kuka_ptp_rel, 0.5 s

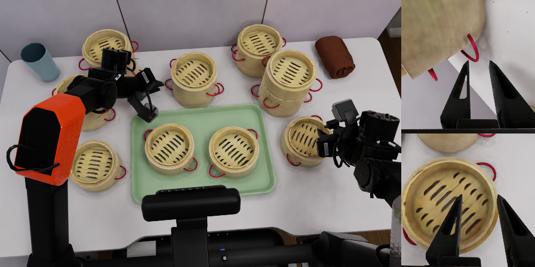R joints -12 75 -32 1 15 -21, 280 -350 88, 75 10 -66, 20 -98 8, 35. L joints -18 129 -93 11 -26 128, 484 86 46, 39 -64 -66, -17 65 -74, 20. Camera -31 -15 832, 41 -1 -91, -7 -100 -2

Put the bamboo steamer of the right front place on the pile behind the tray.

R: PTP_REL {A1 -4.44, A2 0.38, A3 -0.29, A4 1.48, A5 1.52, A6 2.79}
R: GRIP(35.5)
L: PTP_REL {A1 -0.03, A2 -0.05, A3 -0.01, A4 0.03, A5 0.10, A6 -0.03}
L: GRIP(18.8)
